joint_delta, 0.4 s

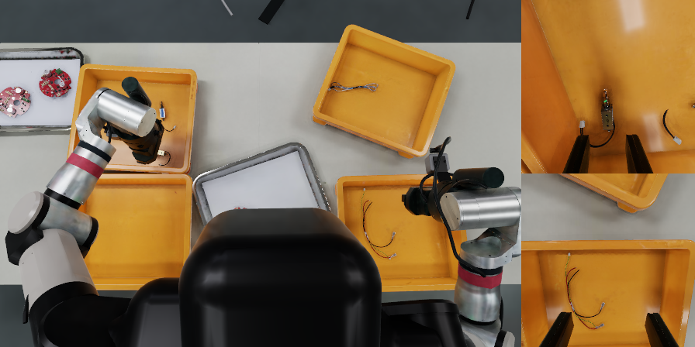R joints -3 -36 -28 -130 -43 108 -85, 228 -398 170, 15 -3 -99, -1 -100 3, 65. L joints -55 47 -33 -72 55 86 -13, 382 287 57, -10 2 -100, 98 -20 -10, 30. Camera 163 -9 998, 15 0 -99, -1 -100 0

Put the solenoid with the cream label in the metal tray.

L501493495512493488503499
